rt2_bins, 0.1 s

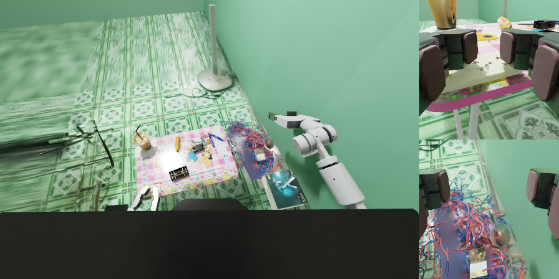R 715 -427 141, 74 0 -68, -2 -100 -1, 101. L 305 307 36, 98 -17 -11, -17 -99 -2, 35. Base. Camera 64 -1 958, 51 0 -86, -1 -100 0

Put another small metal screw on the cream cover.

0 128 128 128 128 128 128 0 131 126 132 128 129 128 167 128 128 128
